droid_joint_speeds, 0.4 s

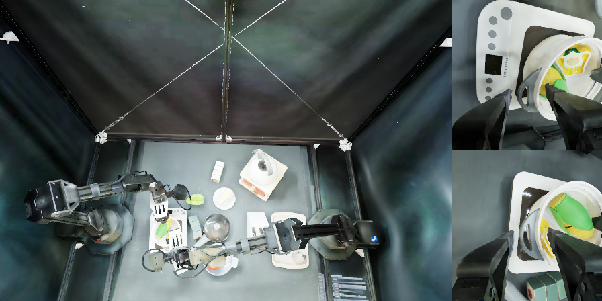R joints 12 50 -46 -22 57 2, -76 194 81, 20 53 -82, 91 21 36, 38. L joints 28 -11 45 -24 62 20, 39 236 80, -36 -11 -93, -87 -31 38, 37. Camera -196 5 1225, 43 -1 -90, 2 -100 2

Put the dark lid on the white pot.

[0.04, -0.14, 0.12, -0.01, 0.04, 0.02, 0.40, 0.05, -0.06, -0.15, 0.05, 0.22, -0.04, 0.39]
